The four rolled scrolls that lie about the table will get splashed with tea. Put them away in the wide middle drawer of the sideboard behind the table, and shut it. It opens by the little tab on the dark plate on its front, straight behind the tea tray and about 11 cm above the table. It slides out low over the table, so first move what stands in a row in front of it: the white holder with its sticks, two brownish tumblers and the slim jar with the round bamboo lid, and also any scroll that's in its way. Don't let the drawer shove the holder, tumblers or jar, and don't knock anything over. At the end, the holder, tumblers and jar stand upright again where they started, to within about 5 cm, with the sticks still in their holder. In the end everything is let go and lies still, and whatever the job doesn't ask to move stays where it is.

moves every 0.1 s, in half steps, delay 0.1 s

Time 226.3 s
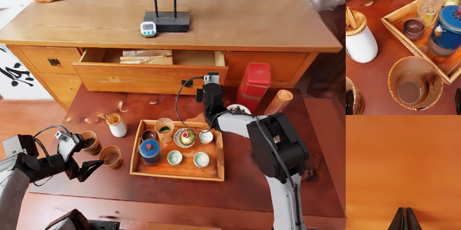C556 R537650398503524597600499497003 L432643310560559554570493429097

R513464597510494501500 L504504464522508499500
R512464579510494501500 L505498478522510503500
R510464574510494501500 L507492490522510505500
R507466568508494500500 L508488500520508505500
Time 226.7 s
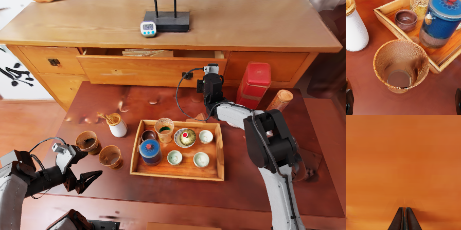C556 R539650410503524597600500497003 L431647304562557554570492429097

R505466556510494499500 L508488500518506501500
R508466548510494499500 L508488500514504501500
R510468546508496498500 L508486500514504501500
R510468548508496500500 L508488500514502499500
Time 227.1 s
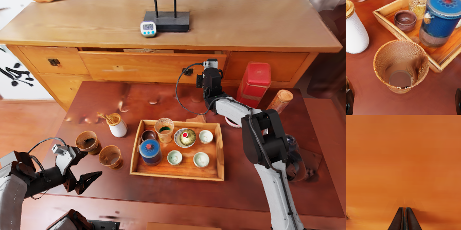C556 R538650417503524597600500497003 L431647304562556555569495428097

R510468544510496499500 L508488500514502499500
R512468535510496499500 L508488500512502499500
R512470529510496499500 L508486502512504501500
R509468528508496500500 L508486502512504501500
